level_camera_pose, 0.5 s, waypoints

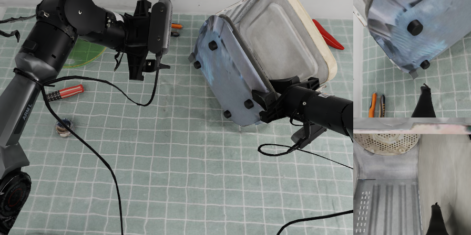R 188 542 364, -48 57 67, -81 1 -59, 40. L -23 469 415, 60 72 34, -11 50 -86, 59. Camera 759, 0 87 48, 100 0 0
R547635341452557567419501441040 L494617354560572534489550414059

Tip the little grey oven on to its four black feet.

R547635343453556568419503442033
